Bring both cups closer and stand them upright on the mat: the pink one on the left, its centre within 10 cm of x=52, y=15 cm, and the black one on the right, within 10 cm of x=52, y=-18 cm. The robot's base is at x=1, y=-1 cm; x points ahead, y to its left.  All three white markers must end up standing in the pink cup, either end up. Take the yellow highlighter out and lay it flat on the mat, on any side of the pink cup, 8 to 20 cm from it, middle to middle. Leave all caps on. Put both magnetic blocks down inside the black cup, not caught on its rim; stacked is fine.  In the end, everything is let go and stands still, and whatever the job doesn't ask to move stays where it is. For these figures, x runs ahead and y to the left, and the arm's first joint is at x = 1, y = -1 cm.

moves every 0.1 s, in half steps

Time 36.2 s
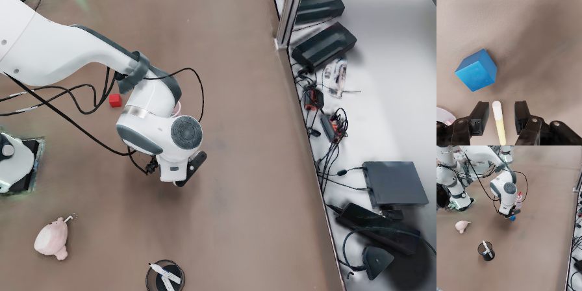C563 R452705341465591524441499419033e384565339

R535424323478508486491
R532428321476508485491
R531430326476508485500
R534434329477506483500
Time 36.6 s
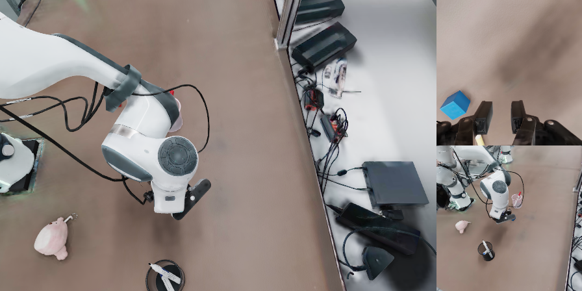C563 R459696314475595516436496424024e381563334

R539436330477506483500
R539438328476506482500
R540438326476506482500
R542438327476506482500
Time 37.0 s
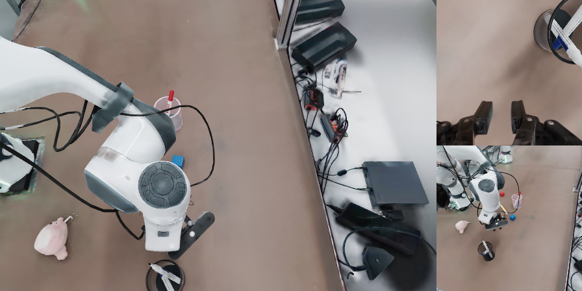C563 R466688289486599507431495428024e380562330

R543440325477508483500
R538448343480506487500
R536460360482504488500
R524480406485502494500
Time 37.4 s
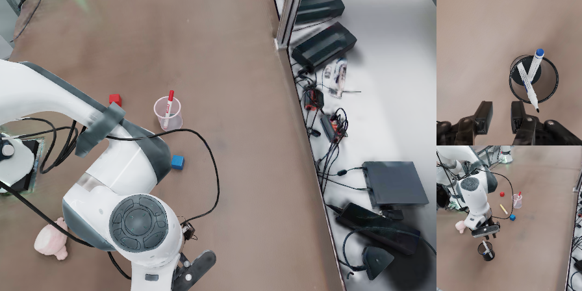C563 R471679268496600500427497432024e379563325

R515494444489498499500
R507502474492498502500
R504502484494496503500
R503500486494496503500
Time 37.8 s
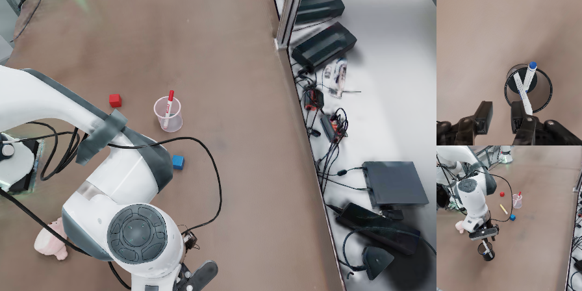C563 R473679264496600498427496432024e381564324

R500498487494496503500
R501498489495498502500
R499498493
R500500496
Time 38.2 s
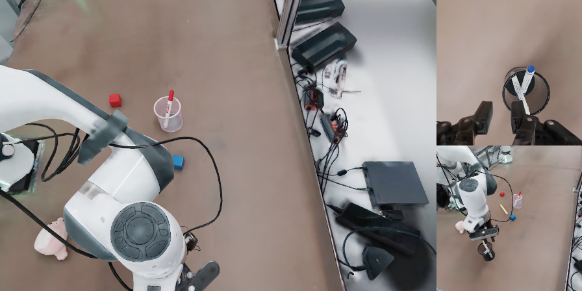C563 R473679263496600496428494431024e381564324

hold
hold
hold
R503526499
R506552497
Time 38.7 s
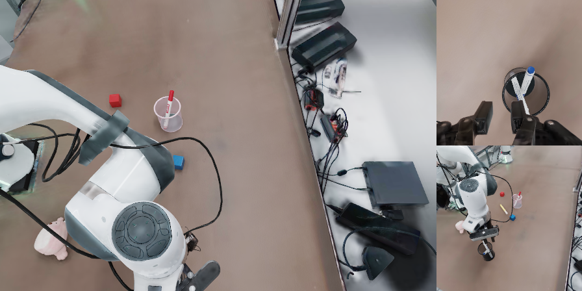C563 R473680262496600495428494431024e382565324

R504574497
R503588499
R500578504
R497560510
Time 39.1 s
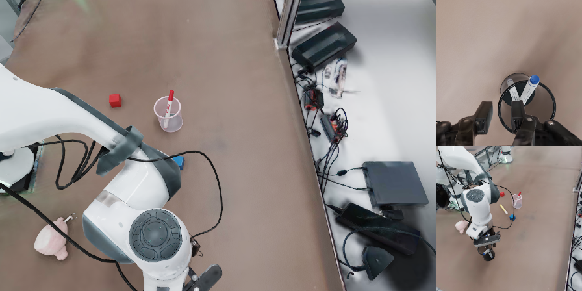C563 R473691260494600492428490431024e386569324

R496536516506502497500
R495518518507502495500
R496506520507504495500
R496502520509504496500
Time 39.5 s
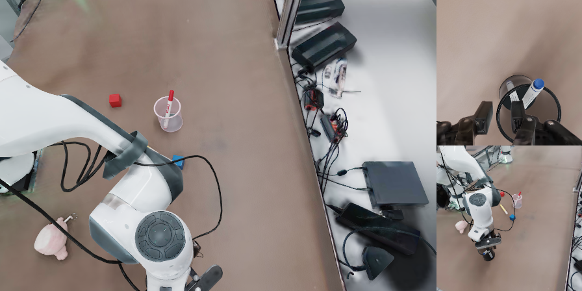C563 R473695260493599492429489431024e388571323

R496500520509504496500
R496500520509504496500
R496500520509504496500
R496500520509504496500
R493500517506502497500
R492498511506500497500
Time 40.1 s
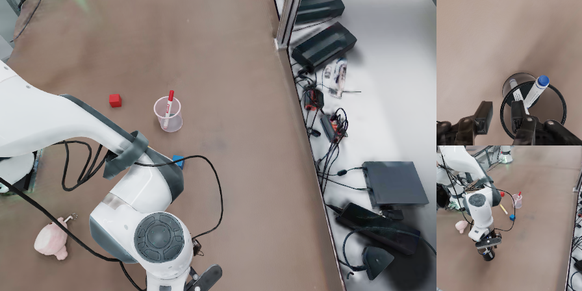C563 R473696262494600494427492432024e388571323

R492496507504500497476
R494492503502498496476
R496492503501498498477
R498492504501498498488
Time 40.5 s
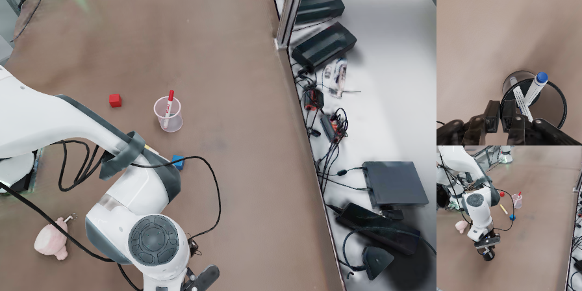C563 R472695262495600496427493432003e387570323

R501496503
hold
R498474508
R496448516
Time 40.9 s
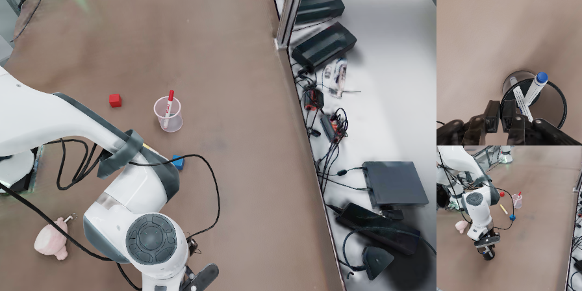C563 R473694263496600496427494431003e386569323

R491444559
R484450601
R477470638
R472490656496502507497
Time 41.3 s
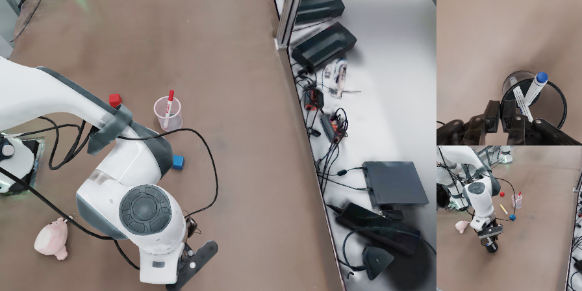C563 R473688277497600498429497430003e380563328

R470500659494504506497
R471504653493504505497
R473512629492504502497
R474520609492504502497
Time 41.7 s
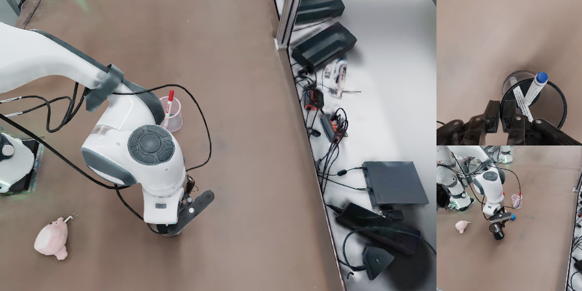C563 R470689300496600499429496430003e375559334

R480528562492506502497
R487534525492506502497
R493530496492506502497
R498524483493506501497
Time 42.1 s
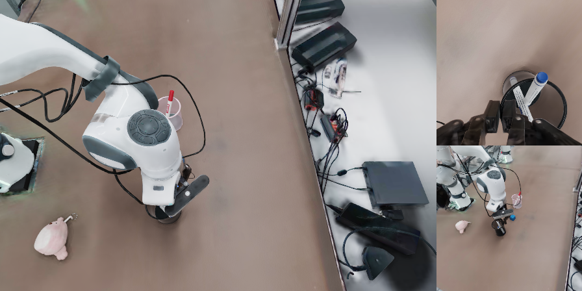C563 R467693310496600499429496430003e374558337

R503518481493506501497
R505514482492506502497
R507510483494506503497
R507510483494506503497
R507510483494506503497
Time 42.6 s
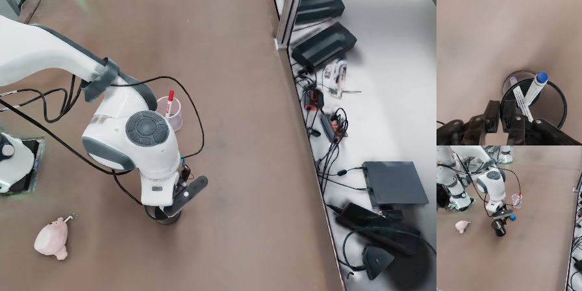C563 R467694310496600498429496430003e374558337

R507510483494506503497
R509510484494504503497
R509508484495502502497
R511504488
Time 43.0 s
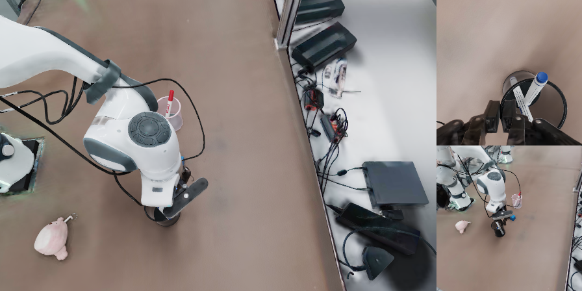C563 R467695309495600497427495431003e375558337

R509502491
R506498497
R503498499
hold
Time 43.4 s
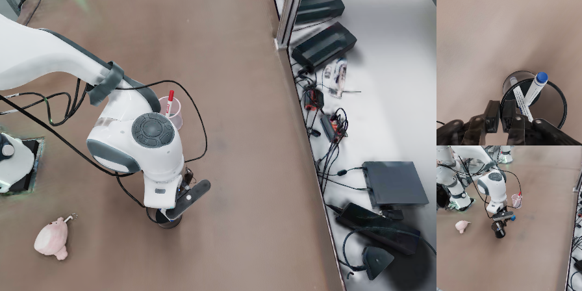C563 R468695307495600496427494432003e376559337

R498498504
R498498504
R498498504
R498498504
R498498504
R498498504
R496498503
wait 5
R497498501500500500521
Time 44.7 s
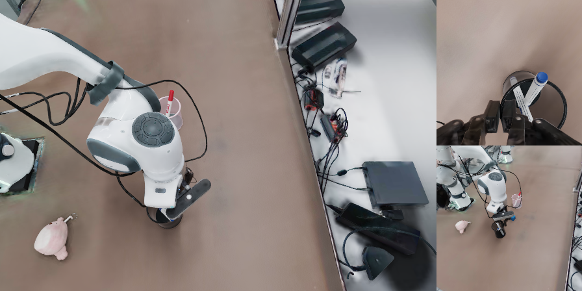C563 R468695307495600496427494431003e376559337

R496498503500500500521
R494470503500500500521
R493444505500500500512
R479420505503490499500
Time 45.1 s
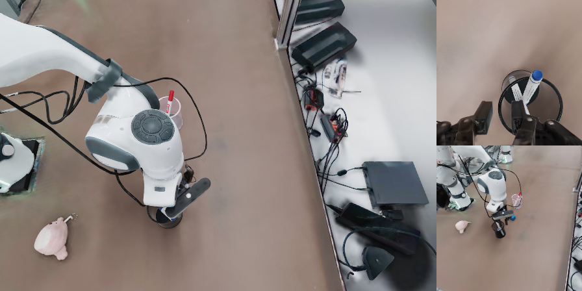C563 R468694307495600495428493431024e375558337

R466404504504480497500
R442418502506466497500
R418438503509454496500
R411466504509452496506
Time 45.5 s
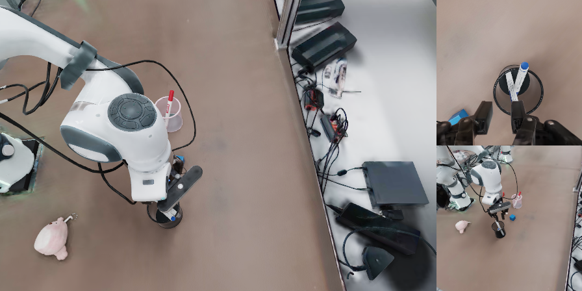C563 R462681307496600496439495421024e364552336

R413482505507456495506
R439492503506470494506
R467496502504480493500
R487500500503488495500
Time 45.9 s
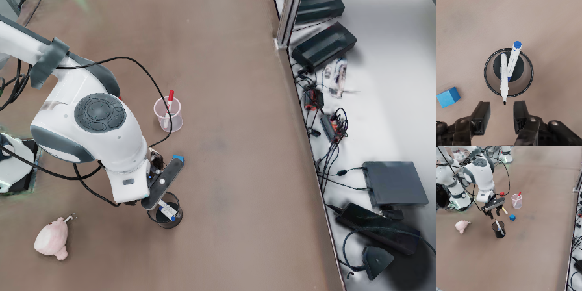C563 R453679308497600499449497414030e355549334

R496500498500492496500
R500502496500494496500
R500502496500494496500
R500502496502494496500
